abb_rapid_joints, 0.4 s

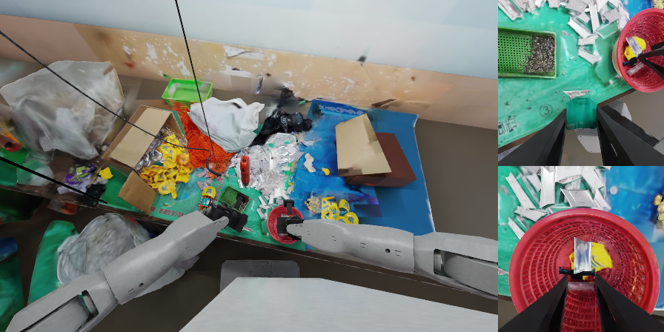R joints -27 -38 90 91 -100 -8 -53, 326 -99 68, 24 0 -97, 1 -100 0, 37. L joints 3 42 -53 -99 61 45 -16, 330 99 125, 12 -35 -93, -47 -84 26, 38. Torso joints -76. Base. Head 0 64. Camera 163 57 997, 44 1 -90, 1 -100 -1
T_ROB_R: MoveAbsJ [-27.2,-38.4,90.3,91.3,-100.4,-7.9,-53.3], vmax, fine, tool0;
T_ROB_R: g_MoveTo 36.8;
T_ROB_L: MoveAbsJ [2.7,41.7,-53.2,-98.6,60.7,45.4,-15.9], vmax, fine, tool0;
T_ROB_L: g_MoveTo 37.8;
Set_torso [-76.2];
Set_base [0.0,0.0,0.0];
Set_head [0.0,64.0];

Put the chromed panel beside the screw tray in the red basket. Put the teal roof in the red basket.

T_ROB_R: MoveAbsJ [-27.8,-43.4,89.9,98.8,-100.6,-8.5,-54.9], vmax, fine, tool0;
T_ROB_R: g_MoveTo 37.6;
T_ROB_L: MoveAbsJ [7.8,39.5,-61.4,-97.6,62.0,45.9,-15.6], vmax, fine, tool0;
T_ROB_L: g_MoveTo 32.3;
